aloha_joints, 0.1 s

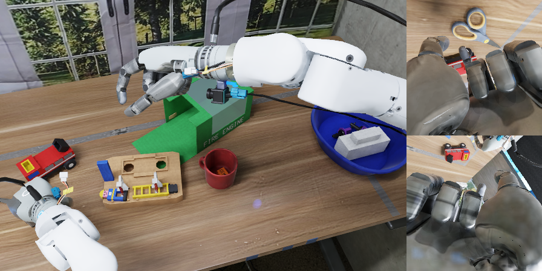R joints -1 -53 -45 -137 33 -49 17, 481 76 393, -18 65 -74, -98 -15 11, 23, tips -55 -145 232, -52 -176 233, -23 -143 136, -2 -144 133, 17 -151 126. L joints 55 31 31 -120 87 69 -53, 516 291 80, 12 2 -99, 53 85 8, 21, tips -76 147 218, -75 176 218, -45 148 126, -24 150 123, -4 157 116. Camera 39 67 852, 59 -17 -79, -28 -96 0
[0.959, 0.546, 0.540, -2.091, 1.513, 1.205, -0.924, 0.22, -0.076, 0.147, 0.218, -0.075, 0.176, 0.218, -0.045, 0.148, 0.126, -0.024, 0.150, 0.123, -0.004, 0.157, 0.116, -0.009, -0.925, -0.781, -2.385, 0.568, -0.850, 0.298, 0.24, -0.055, -0.145, 0.232, -0.052, -0.176, 0.233, -0.023, -0.143, 0.136, -0.002, -0.144, 0.133, 0.017, -0.151, 0.126]

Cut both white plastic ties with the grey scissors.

[1.027, 0.507, 0.453, -2.115, 1.439, 1.244, -0.840, 0.25, -0.076, 0.148, 0.217, -0.075, 0.175, 0.218, -0.045, 0.148, 0.126, -0.024, 0.150, 0.123, -0.004, 0.157, 0.116, -0.009, -0.925, -0.781, -2.385, 0.568, -0.850, 0.298, 0.26, -0.055, -0.146, 0.232, -0.052, -0.176, 0.233, -0.023, -0.143, 0.136, -0.002, -0.144, 0.133, 0.017, -0.151, 0.126]
